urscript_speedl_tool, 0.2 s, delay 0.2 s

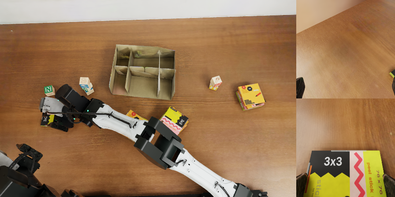R -350 881 276, -81 58 4, 5 1 100, 77. L -399 724 89, -71 50 49, 57 0 82, 100. Camera 899, 1 93 37, 100 -1 0

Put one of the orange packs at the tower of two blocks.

speedl(in_tool([0.139, 0.004, -0.096, -0.04, 0.13, -0.07]), a=5) # right
rq_move(0) # right
speedl(in_tool([0.000, 0.000, 0.000, 0.00, 0.00, 0.00]), a=5) # left
rq_move(0) # left
